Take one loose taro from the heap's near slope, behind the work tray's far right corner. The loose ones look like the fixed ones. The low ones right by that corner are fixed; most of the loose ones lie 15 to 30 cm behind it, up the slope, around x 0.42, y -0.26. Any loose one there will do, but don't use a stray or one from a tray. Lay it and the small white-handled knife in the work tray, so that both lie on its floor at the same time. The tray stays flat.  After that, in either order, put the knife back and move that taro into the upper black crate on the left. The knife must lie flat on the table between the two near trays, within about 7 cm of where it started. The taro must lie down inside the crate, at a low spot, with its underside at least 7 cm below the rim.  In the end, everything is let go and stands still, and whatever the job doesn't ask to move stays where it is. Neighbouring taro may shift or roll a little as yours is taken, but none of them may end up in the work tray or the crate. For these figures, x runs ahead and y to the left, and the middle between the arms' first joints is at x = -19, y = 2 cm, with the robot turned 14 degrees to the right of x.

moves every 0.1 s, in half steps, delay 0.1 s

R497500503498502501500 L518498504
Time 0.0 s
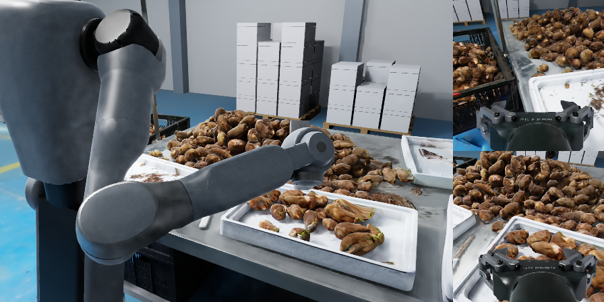C521 R541603458509560580599500489102e456570354 L372602555559558555569499428102e295554430

R494500506496506501500 L537494509497498499500
R487500513491508503500 L560488509
R480502517489512506500 L569484510499498498500e479518556
R477498525487514504500 L572484512497498499500e474516566
R473500526485516507500e545404432 L572488507
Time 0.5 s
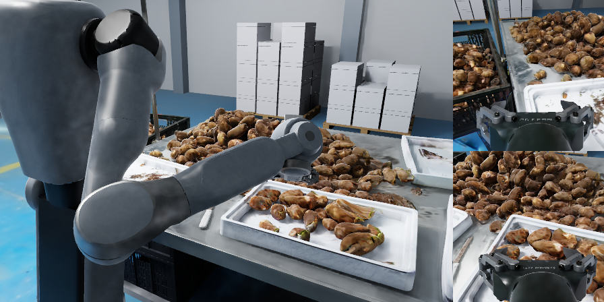C521 R539604460515567573597503478102e460563351 L385601558558560556571497430102e292558441

R472496529485514507500e601306388 L573486511499500496500
R462516513475514508500e627282407 L571488510497498497500e447480619
R456520513473514509500e624318454 L568490509e455482629
R455516517478512510500e613362491 L571490505498500501500
R461510517481512506500 L571490505
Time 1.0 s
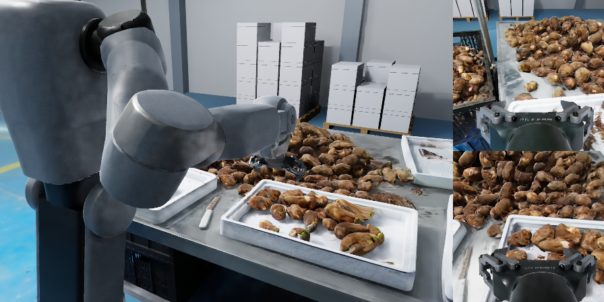C521 R534603465521576562592505462102e478535339 L400598562557560556573494432102e285558465

R467506515481514506500 L571488505497500499500e510514617
R464502518484514508500e587448534 L571490505496498499500e518514616
R468502517483512506500 L570490506
R469502515483514506500 L571490504497500499500
R470500518485514505500 L570494502497498497500e553532581
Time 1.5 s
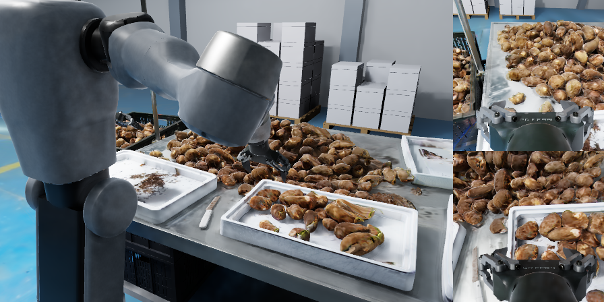C521 R527605468524586545585504447102e499520346 L418595564556561556574492434102e291566491

R468500519485514507500e587466564 L568494502497498499493e558532578
R470500517485514507500e585462571 L570494500497498499493
R468502511485508505500 L571494499497498499491
R467502513485502505500 L571496497496498499494e575530559
R462504513485492505488 L569494498497498499492e575526555
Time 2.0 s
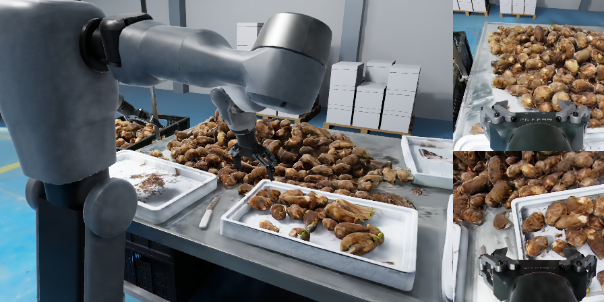C521 R518606471522593528577500436102e519515362 L437593564555562555576488436093e311576508

R460504513487482504488 L571494497497498499494
R458506506487478506483 L571498493496498499492
R457506504487478506489 L570498495497496499495e577514541
R458506501487480504485 L568498494497498499493e570502546
R458506500487480504489 L568498494497498499495
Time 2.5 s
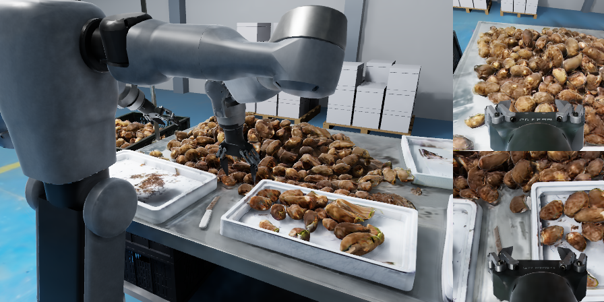C521 R507608472513597519587498451080e528513374 L455592563555562556578486439084e331582518

R456506496487480506485 L570498495496496499492
R458508493487480506490 L570498493496496499494e575496536
R457508491489480504486 L569500498497498499492e564482546
R456510488487480504490 L566504503498498501494
R453510484487480506486 L564516508496496501492
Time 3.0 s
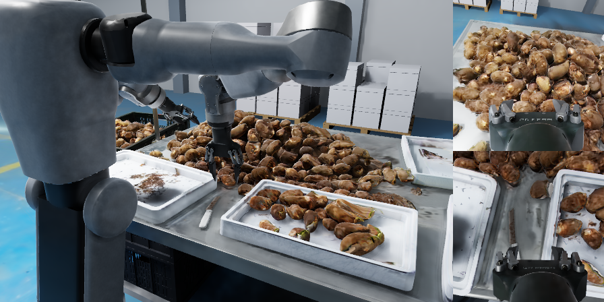C521 R496609470506599510594498467059e533511385 L473591562554563555579483441073e348581526

R458510487487482506491 L561520513496496499495e550480530
R471506489491488505494 L538518513e522470541
R481506494494490502492 L525516517
R483506493494492502493e508482529 L525522517498498501500
R480506492494492502495e508478531 L524520515e515480525
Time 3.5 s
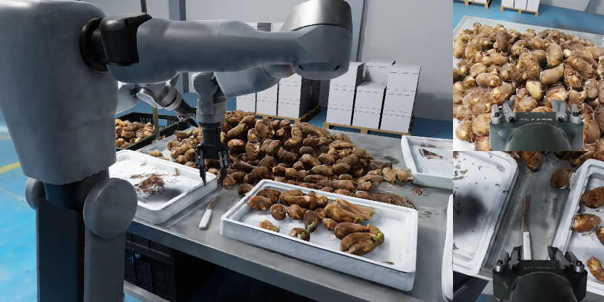C521 R488611468501600503598500478044e536509393 L483595565553564555580481444069e357578531

R488502496496494501500 L521516512e510474530
R492500496 L510510511
R495500497 L507512508
R495502497498498501500 L509510508
R493502498e505480520 L509510508e504484518
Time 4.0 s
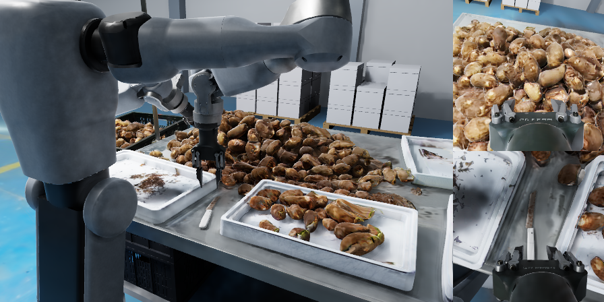C521 R487611467500600501598500481043e537506397 L486597568553564555581481444069e359575535

R493502498e503476520 L508508504500498500500e503480520
R500500500499498498500 L505508509
R497500499498496501500 L504510507
R496500499 L506508506
L507504502497500499500
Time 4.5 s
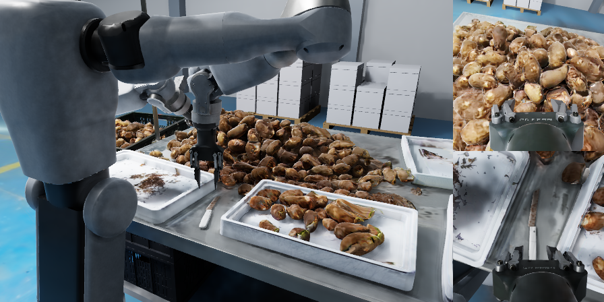C521 R485612467500600500598500482043e538504400 L488599569552565556581481445069e360573537

Re501484510 L504502499
Re501484508 Le501492508
R504500501 Le501492508
hold
hold
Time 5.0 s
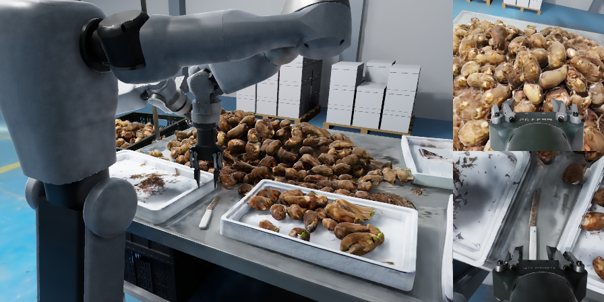C521 R485612467500600500599500483043e538502401 L488599569553565555581480445069e360572538

hold
hold
hold
hold
hold
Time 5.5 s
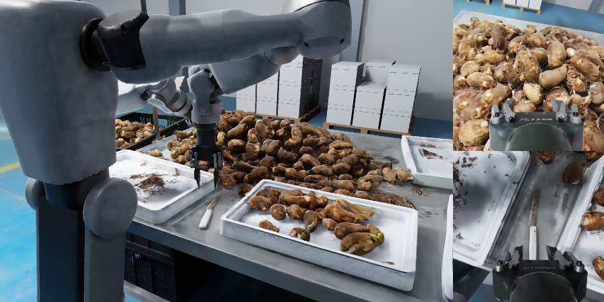C521 R485612467500600500598500483043e538502402 L488600569553565555581480445069e361572538

R499518503 L510508509
R499536504 L518516517
R497554499498500501494 L526524527
R499558498498502501494e508494554 L529528528
R498540494e505484547 L518522521
R503532495 L515520518
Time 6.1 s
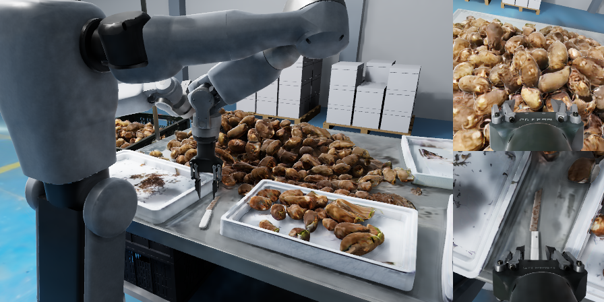C521 R485622468499600500598501482038e539502410 L494605574553565555581480445069e364571538

R500534500 L517518518
R499536496 L514518516
R499528496e500492538 L511516513
R499518496e499484534 L509510508
R504512499 L506508506e507490508
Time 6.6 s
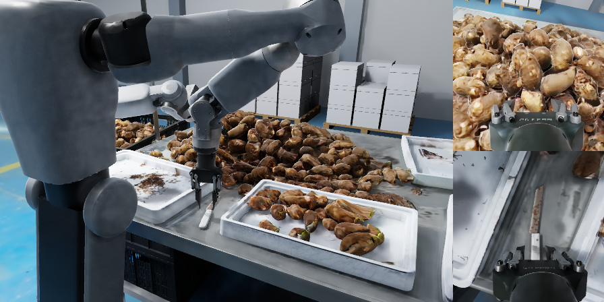C521 R485629468499600500598501482038e540502417 L497608578553565555581480445069e366571538

R502514499 L508506506e505488509
R499514498 L504506507
R499512496e499492522 L504506505
R499512496e498490526 L506506504
R503512497 L508506504
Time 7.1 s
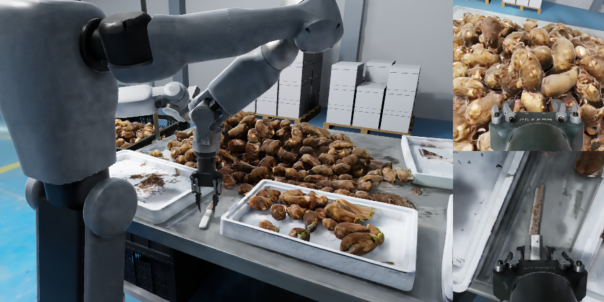C521 R485632468500600500598500482038e540500422 L498610579553565555581480445069e367570539

R501510497 L506506504
R499506498498500501463 L503502501500500500460
R497502499500500500463 L502500499500500500460
R497502499500500500475 L500498500502500499460
R497502497500500500485 L501500502502500499460
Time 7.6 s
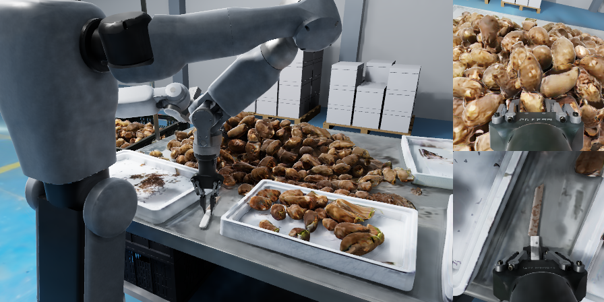C521 R486633469500600500598500482017e540500424 L499610579553565555581480445047e367569539

R497500497498500501485 L501500502500500500460
R499500496498500501485 L500500500500500500460
hold
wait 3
R500490500 L490488489
R500480500 L480476477
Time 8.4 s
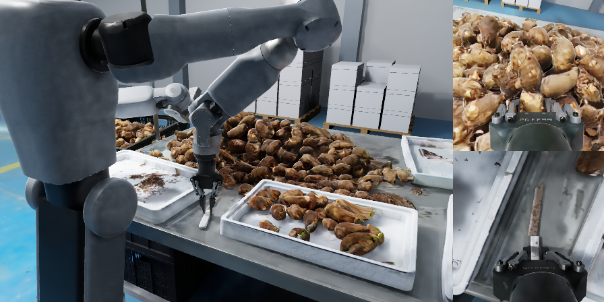C521 R485633468500600499598500482017e540499423 L498610579553565555581480445047e366570539

R499464503 L469464464
R499454503 L466458456
R499450504e492456482 L459460455
R499450504e489452487 L455464454500502500490
R499450504 L446476459498510507490
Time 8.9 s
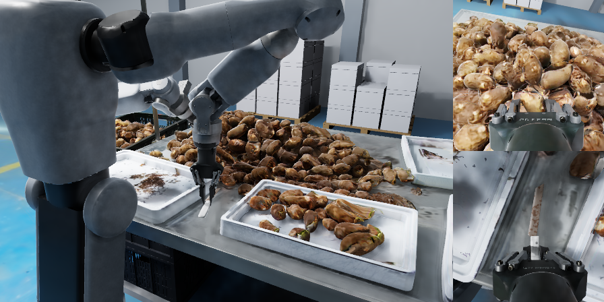C521 R485623468499600499598500481017e538493419 L487602570552565555582481446047e358569540

R496450506 L445480462497518509490
R487456511502502499490 L437488475498518511490
R479460520502504499490e486454528 L438494472498518511490
R468474525502508499490e486454558 L436498473498518511490
R467484528501512497490 L438498472498518511490e434444529
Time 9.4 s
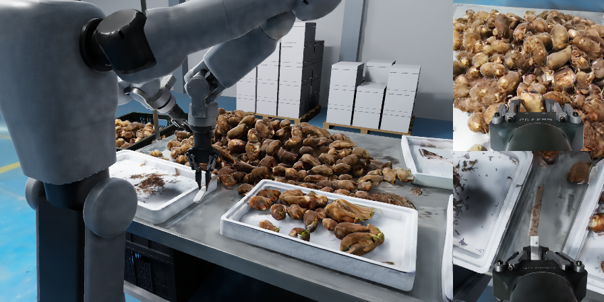C521 R481613471499600499597500477017e536485422 L472601563552573545574488434047e344564542

R462494525502512499490 L437498475498516511490e434432531
R459498529502510499490 L435498477498518511490
R458498525500510500490 L436502473498518511490
R461498528500510500490 L436500473498518511490
R462500530500510500490e498526549 L438500472498518511490e442432511
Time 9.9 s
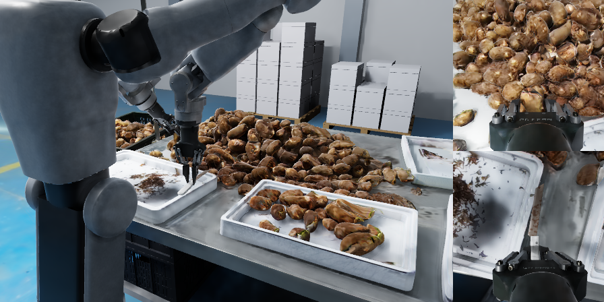C521 R472613476499600499594500467017e534484436 L456602558550579536565492425047e329553546

R462500530502510499490e501536546 L435498477498518511490e442424511
R457500529503512501490 L433500476498518513490
R456498527500512500490 L434504474498518513490
R455500528501512502490e520622514 L436504473498518511490
R450500527501514504490 L434504474496516512490e453408499
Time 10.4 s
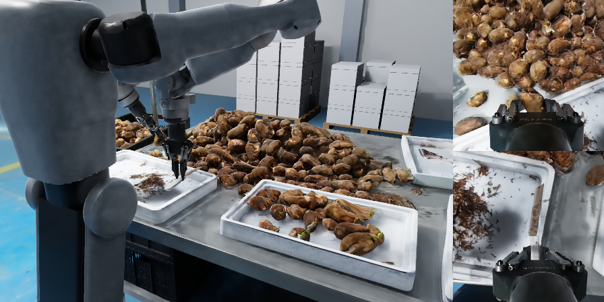C521 R463612483501600499591499458017e535498446 L439603552546585526553497415047e315538545

R455500530501514502490 L433502476498516513490
R453500529501512502490 L433502476498518513490
R455504528501512502490 L432506472496518514490
R456506527501512502490 L431506477498516513490
R463518523501512502490 L433514476496518514490
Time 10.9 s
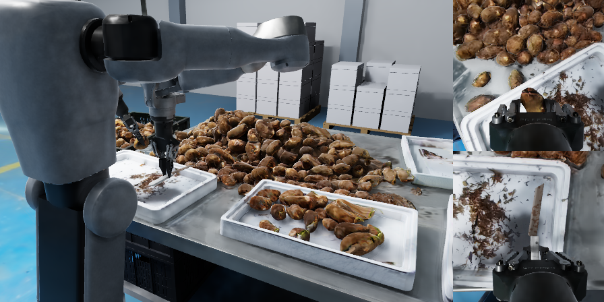C521 R452613491500600500584500446017e533516455 L421604546539591516539499408047e305512544

R468526519500510500490 L433522476497520516490e499404490
R481536513 L440536484498514513490
R488544508e483496531 L448546484499510509490
R496548501e487490525 L459556484497504505490
R504544501 L468564486e509496508
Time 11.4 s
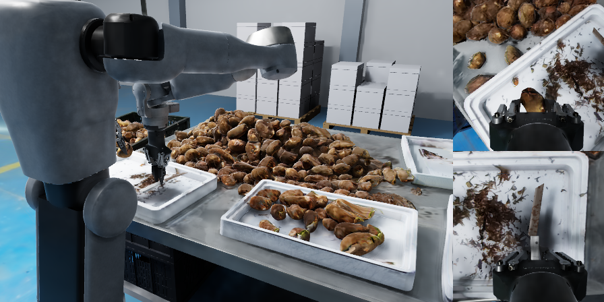C521 R447623493499600500582501442017e529521463 L408614542533594510528501404047e304500542

R504536501 L480558490e525486517
R499528498 L485548494
R500516500e495494510 L493530498
R500510500e495488510 L495518497
R503502503500500500523 L497506499500500500523e518478509
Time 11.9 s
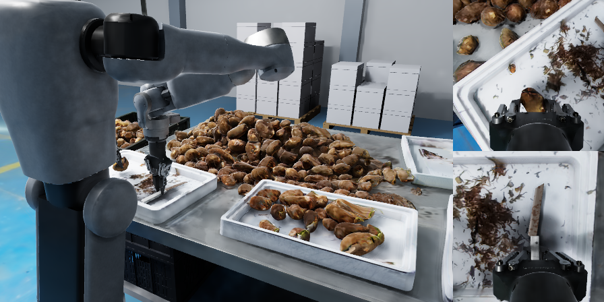C521 R447629493500600500582500442017e528521465 L405624541532594510528500404047e307499544

R501500502500500500523 L497502499500500500523e515478506
R501498502500500500519 L497500499500502500521
R501498502500500500505 L498502494498502501508
hold
hold
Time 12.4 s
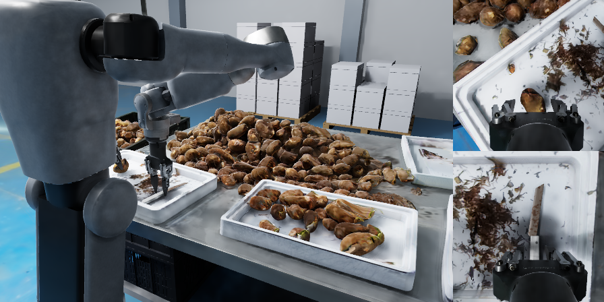C521 R447629493499600499582500443038e527521465 L405624540533594509528500404068e308497545

hold
hold
R500484500 L493482498
R500468500 L486464496
R499450503 L485446492
R498442501 L484438489e448484452
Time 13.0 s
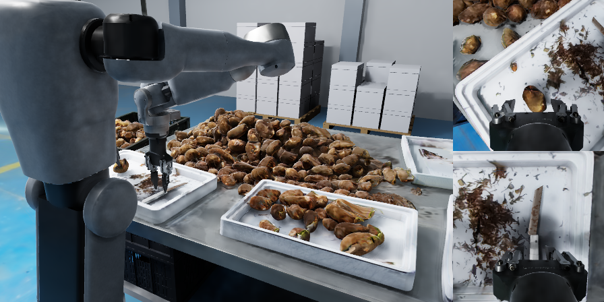C521 R447624493500600499582500442038e528519464 L402618540531594509528500404068e303497540

R498448501 L488444489e458484457
R496460499 L488454489
R495480497 L493476492
R495494497 L501492496e499490496
R499500496 L501500496e505492503
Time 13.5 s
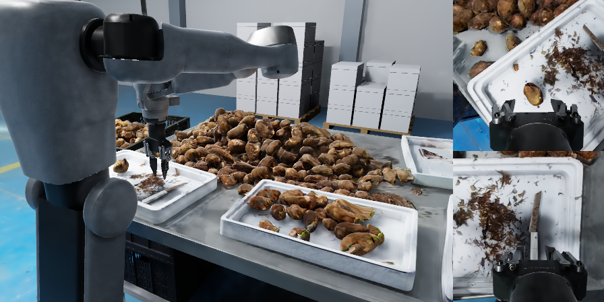C521 R447616494500600500582500442038e530520461 L400609539532594510528500404068e295494533

hold
hold
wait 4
R499508498 L502506499500494500500
R499514498 L504510499500488500500
R499526498e494486515 L504518501500478500500e545466533
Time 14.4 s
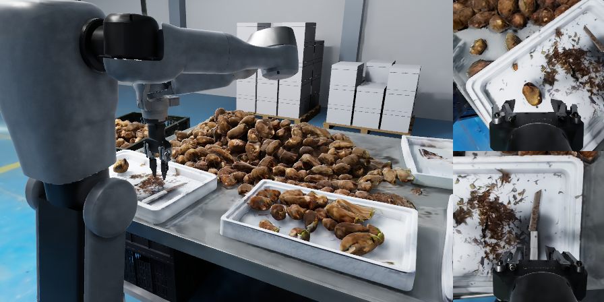C521 R447617493499600499582500443038e530521461 L400610539532594510532500405068e299493535

R500534500e492484520 L506524500502472499500e561462543
R504538501 L502530499501472504500
R503538501 L505530496499472503500
R502534499 L509532503500484500500
R502526499e492496513 L508534506
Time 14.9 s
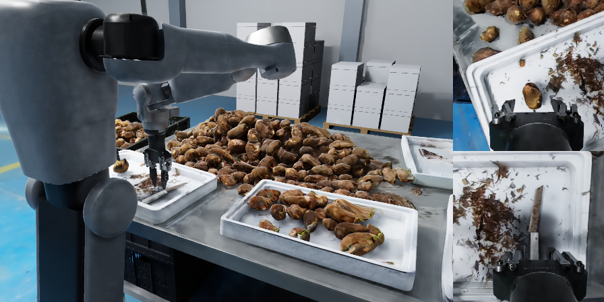C521 R447625493499600499582500443038e529520464 L402617538529594517553499415068e310489544

R501520502e492490515 L508528510
R503514503 L507522508
R503508503 L506514506
R501506504 L504512507
R501508504 L504512507
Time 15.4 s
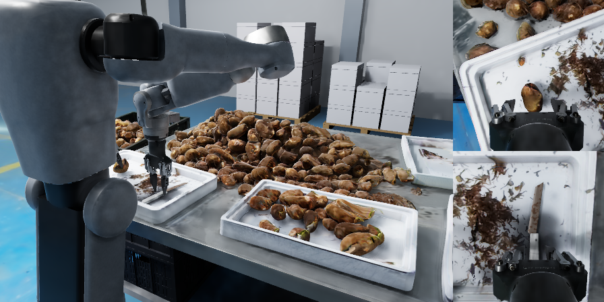C521 R447628492499600499582500443038e528520465 L404622539528594517554499416068e316491548

R501508504 L504512505
R501506502 L506510504
R501506502 L504508507
R501506502 L504510507e504514505
R501506504 L504508507e504514505
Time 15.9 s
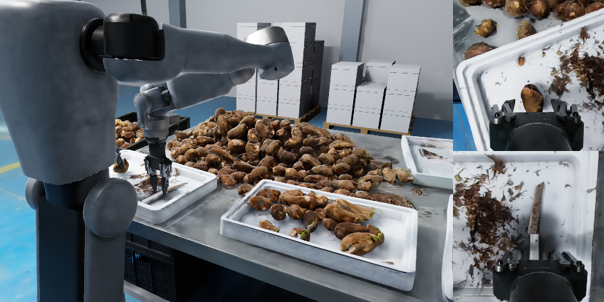C521 R447629492499600499582500443038e528521465 L404624540529594517553499415068e318492550

R501504504502500499463 L502504506503498501460
R501502504502500499463 L499500504503498501460
R501500502500500500475 L501500502500500500460
R501500502500502500485 L501500502500500500460
R501500502500500500485 L501500502500500500460
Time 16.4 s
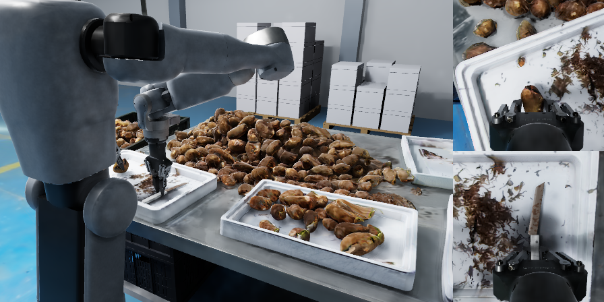C521 R447630493499600500582500443017e527521465 L405625540528594518554500416042e319493550

R501500502500500500485 L501500502500500500460
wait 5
R500492500 L500480500
R500486500 L500460500500502500490
R500474500 L500442500500504500490
R499466498 L499436498498504501490
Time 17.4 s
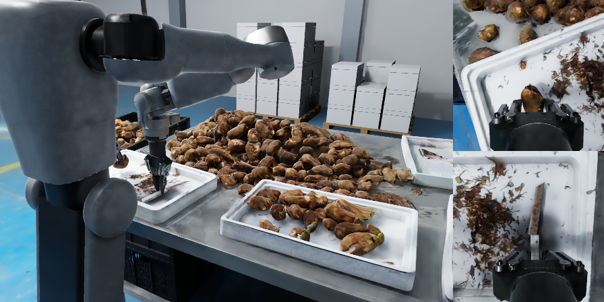C521 R447628493499600499582500442017e528520465 L405618541528594518553501415042e314490547

R500460500 L502436512500506500490
R500460500 L502440525500506500490
R502460499 L501460546498504501490
R499462496 L500478563501504502490
R505466490 L498492575501502502490e516468499
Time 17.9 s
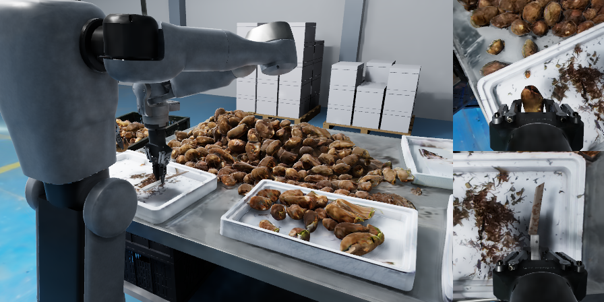C521 R448618493500600500582500442017e530518461 L405606549527595515549500413042e308485541

R510468486500498500490 L500498574501504502490e528462503
R521476480500494500490 L495500578
R525484479501492502490 L496502575501502502490
R531492479500492500490 L497502573499504503490e537470509
R532496476500492500490 L498502575e546462512
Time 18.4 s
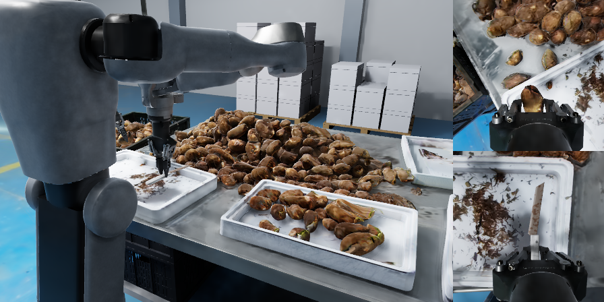C521 R453613489499600500585500447017e534517453 L405606566527595513545499411043e313480542

R532498476500492500490e514454466 L495502580501502502490
R532500476500494500490e513448468 L492504577
R537498477499492498490 L491502575501502502490e544476512
R536500475499492498490 L493500574501504502490e554470511
R532500476500494500490 L484500577501504504490
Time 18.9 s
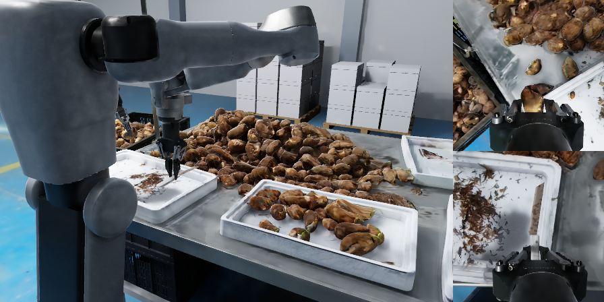C521 R461613484500600500588500453017e537510443 L405606584527596512542499409043e323474545

R532500475500494500490 L479504577
R532500476500492500490e507476453 L476502573501502502490
R530500475500492500490e506474456 L473502570501504502490e547484509
R535498478499494498490 L471500569501504502490e552482510
R532498475500494500490 L464500569
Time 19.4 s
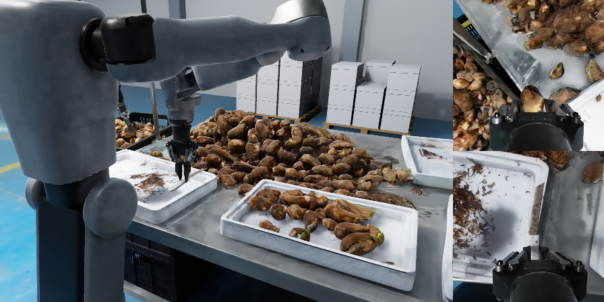C521 R469613479500600499591500459017e540506430 L400607602526596510538499408043e332472548

R530498477500494500490 L458502569501502504490
R530500475500494500490 L459502565501504502490
R531500479500492500490 L459504565e525510513
R530500475500492500490 L456506563501502502490e528514514
R530504477500494500490 L455516560499504504490
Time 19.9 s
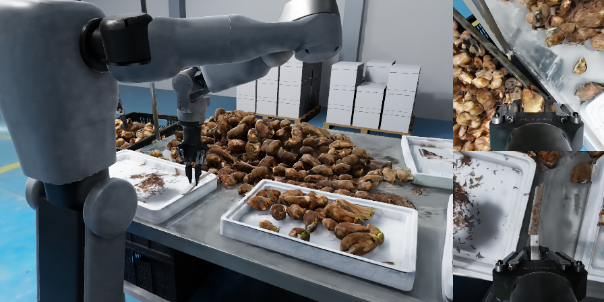C521 R476613474500600499594500465017e540506418 L391607615526596509535499407043e337475551

R528508476500494500490e496492451 L457524559501504504490
R527516480500494500490e495492461 L464540550
R523522482500494500490 L472550543
R516530486 L484560527
R511536488 L489562518
